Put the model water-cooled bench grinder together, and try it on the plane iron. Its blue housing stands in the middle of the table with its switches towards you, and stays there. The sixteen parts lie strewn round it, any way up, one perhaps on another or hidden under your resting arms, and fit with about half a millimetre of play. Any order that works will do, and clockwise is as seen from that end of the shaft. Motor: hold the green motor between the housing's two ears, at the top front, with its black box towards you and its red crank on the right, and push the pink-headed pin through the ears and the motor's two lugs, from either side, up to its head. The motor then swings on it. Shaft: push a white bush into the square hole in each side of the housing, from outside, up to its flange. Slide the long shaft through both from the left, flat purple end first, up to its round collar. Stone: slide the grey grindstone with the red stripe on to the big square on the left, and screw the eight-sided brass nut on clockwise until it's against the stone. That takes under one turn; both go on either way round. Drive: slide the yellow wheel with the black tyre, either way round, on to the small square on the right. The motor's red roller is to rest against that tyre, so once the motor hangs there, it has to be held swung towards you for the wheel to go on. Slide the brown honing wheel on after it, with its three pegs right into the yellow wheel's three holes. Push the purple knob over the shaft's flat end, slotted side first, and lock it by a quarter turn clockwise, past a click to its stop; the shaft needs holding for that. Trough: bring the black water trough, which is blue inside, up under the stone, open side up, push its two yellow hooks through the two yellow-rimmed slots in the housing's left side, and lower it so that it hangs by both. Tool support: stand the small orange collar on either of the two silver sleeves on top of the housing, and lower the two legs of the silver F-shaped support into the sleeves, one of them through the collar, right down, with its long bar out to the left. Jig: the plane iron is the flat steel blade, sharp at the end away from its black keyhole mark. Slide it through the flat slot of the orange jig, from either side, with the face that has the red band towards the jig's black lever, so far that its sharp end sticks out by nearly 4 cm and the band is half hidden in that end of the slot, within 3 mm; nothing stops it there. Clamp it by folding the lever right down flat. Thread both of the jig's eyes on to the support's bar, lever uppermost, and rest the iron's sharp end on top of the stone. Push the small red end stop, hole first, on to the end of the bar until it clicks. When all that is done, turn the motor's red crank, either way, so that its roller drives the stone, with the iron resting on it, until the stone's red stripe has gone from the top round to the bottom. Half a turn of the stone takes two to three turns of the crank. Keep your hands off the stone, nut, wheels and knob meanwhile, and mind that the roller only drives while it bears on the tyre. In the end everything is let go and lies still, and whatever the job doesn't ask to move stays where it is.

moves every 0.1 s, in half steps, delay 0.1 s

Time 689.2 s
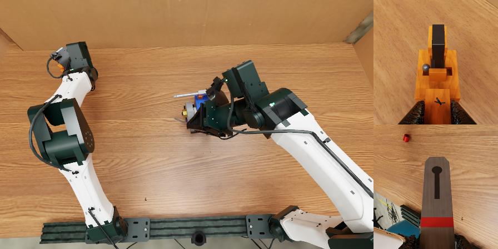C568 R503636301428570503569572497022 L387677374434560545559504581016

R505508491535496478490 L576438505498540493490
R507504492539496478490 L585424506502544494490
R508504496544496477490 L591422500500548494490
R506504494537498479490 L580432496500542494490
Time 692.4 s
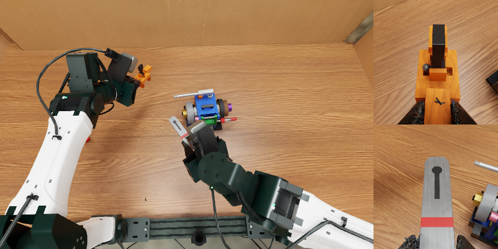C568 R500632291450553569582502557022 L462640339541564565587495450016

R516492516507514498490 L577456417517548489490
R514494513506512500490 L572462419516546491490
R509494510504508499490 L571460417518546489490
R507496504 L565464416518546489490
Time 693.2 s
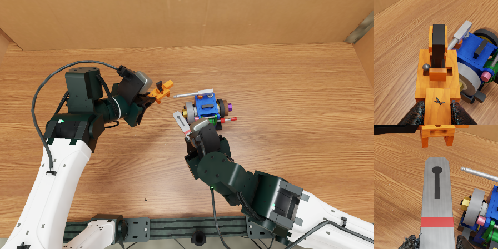C568 R502631293455550574585499552022 L476632322563555554567497425016

L540478444511528491490
L539478448511526491490
L536478451510524491490
L531482453510522491490
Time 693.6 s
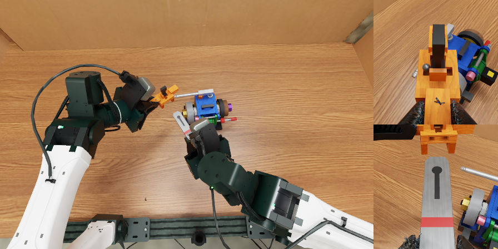C568 R502631293455550574585500552022 L479631318568553551561498421016

L531482453509522492490
L531482453509522492490
L530482455509522492490
L526484460507518492490
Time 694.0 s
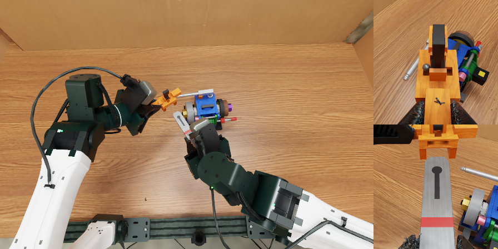C568 R502631293455550574585500552022 L480630315571551549557499418016

L522488465506516494490
L521488469504514493490
L521488469504514493490
L521488469504514493490
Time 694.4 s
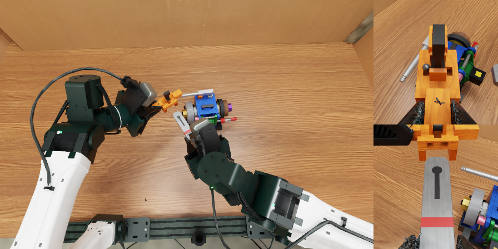C568 R502631293455550574585500552022 L481630314572551548556500417016

L521488471504514493490
L517488476504512495490
L512494485503508497490
L507498492
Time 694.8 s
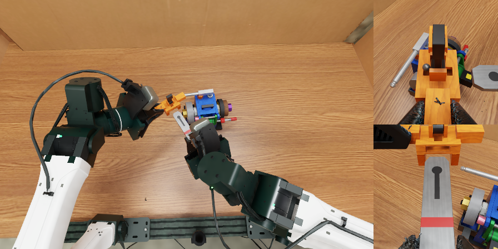C568 R502631293455550574585500552022 L483628311575548545552500415016

hold
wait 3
R497498501
R496496501499504497490
R496496505
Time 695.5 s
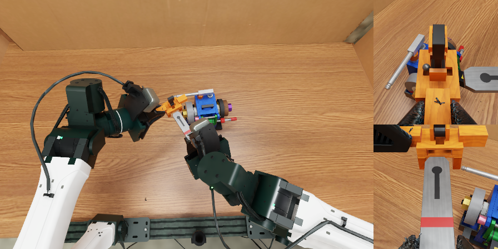C568 R502631293455551574585500552022 L484628310576547544551499414016

R495490513
R493478514504504506490
R491474514504504506490
R490474516504502506490
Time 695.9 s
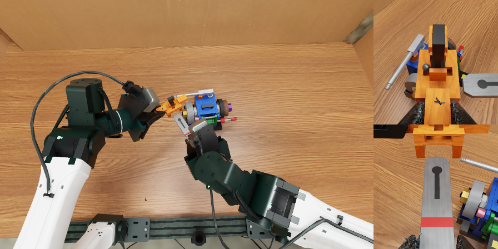C568 R503634293457554573585498552022 L484628310576547544551499414016

R488474517504502506490
R487470519506502506490
R485468518506502508490
R488466517506502508490
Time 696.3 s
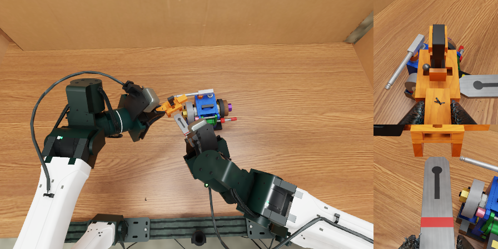C568 R502635294458554573586498551022 L484628310576547544551499414016

R488466515506502508490
R487466513506500506490
R487466513506500506490
R487466513506500506490
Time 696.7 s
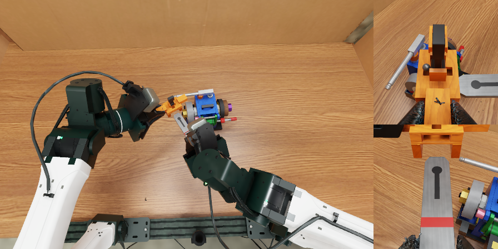C568 R502634294458554573586498551022 L484628310576548544551500414016

R492474510504500506490
R496488505
R497490503
R497490501
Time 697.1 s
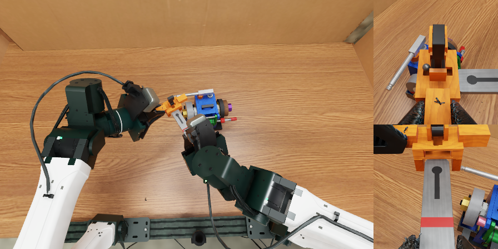C568 R501632295457552574586499551022 L483628310576547545551500414016

R499490502
R499490502
R499490502
R499490502
R500490500
R500492500
R500492500
R500492500
R500492500
R500492500
R500492500
R500492500
R500494494
R502496488
R504496489
R509498486500500500490
R510500482
R510494482501500503490
